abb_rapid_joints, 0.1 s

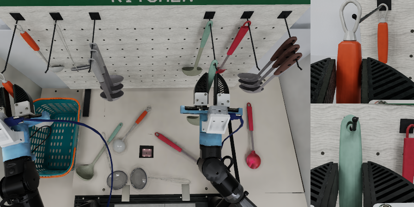R joints 41 74 -79 81 -45 -92, 394 -164 510, 97 -7 21, -7 -100 4, 19. L joints 15 63 -82 -4 20 7, 363 381 516, 96 26 5, 27 -96 -8, 20. Camera 148 4 1021, 32 -2 -95, -2 -100 1
T_ROB_R: MoveAbsJ [41.4,73.9,-78.8,80.7,-44.7,-92.2], vmax, fine, tool0;
T_ROB_R: g_MoveTo 19.5;
T_ROB_L: MoveAbsJ [14.6,63.3,-82.2,-3.9,20.4,7.1], vmax, fine, tool0;
T_ROB_L: g_MoveTo 20.2;

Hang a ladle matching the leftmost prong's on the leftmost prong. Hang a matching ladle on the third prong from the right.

T_ROB_R: MoveAbsJ [41.1,73.9,-78.9,81.0,-44.9,-92.2], vmax, fine, tool0;
T_ROB_R: g_MoveTo 0.0;
T_ROB_L: g_MoveTo 0.0;
